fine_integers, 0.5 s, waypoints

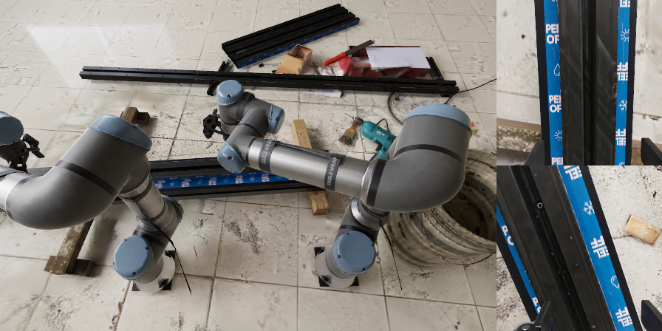R 357 24 207, 0 0 -100, 96 -27 0, 82. L 295 704 249, -1 0 -100, 100 6 -1, 88. Camera -184 -25 1021, 52 0 -85, -2 -100 -2
35700,2368,20687,-25034,-18945,31,8234,29539,70369,24877,-21534,-22846,108,8760

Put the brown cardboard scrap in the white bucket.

42563,3858,17661,-30874,-5721,59,6328,29550,70266,29989,-21544,-22830,64,8760
